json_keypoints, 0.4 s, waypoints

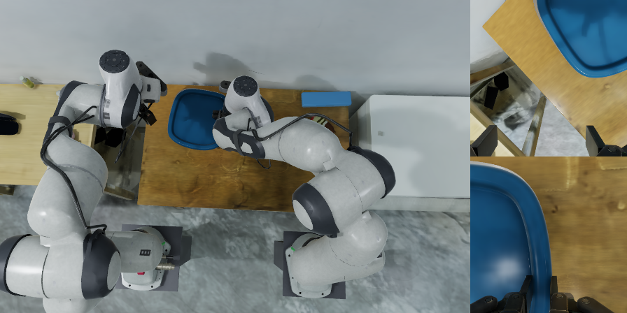R 463 16 101, 0 13 -99, -4 -99 -13, 21. L 438 306 256, -3 8 -100, -66 -75 -4, 88. Camera 69 -19 1358, 21 0 -98, 4 -100 0
{"right": {"points": [463.2, 0.1, 220.2, 464.0, 36.2, 104.0, 462.5, -4.1, 98.6]}, "left": {"points": [441.1, 296.2, 375.3, 402.0, 265.5, 253.6, 473.4, 346.1, 258.0]}}

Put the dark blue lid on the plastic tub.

{"right": {"points": [467.7, 3.5, 207.6, 468.1, 30.5, 90.3, 467.6, 10.7, 87.4]}, "left": {"points": [441.2, 296.1, 375.5, 402.1, 265.4, 253.7, 473.4, 346.1, 258.1]}}
